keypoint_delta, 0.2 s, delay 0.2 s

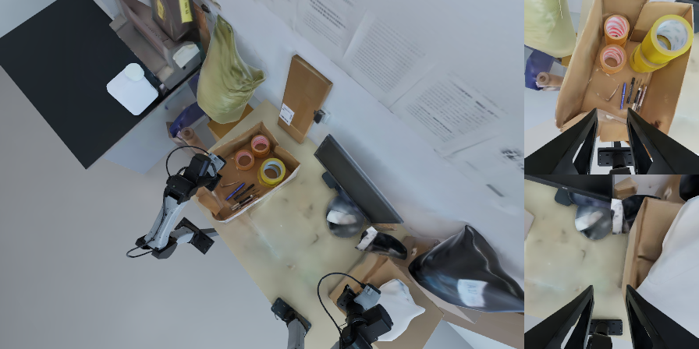R 332 929 -244, 28 88 39, 81 1 -59, 43. L -196 943 205, 28 89 36, 79 -1 -61, 41. Camera 1235, 0 98 21, 100 0 0

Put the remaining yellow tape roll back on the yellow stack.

R500500500496500503504500497 L478498486499504493491504498
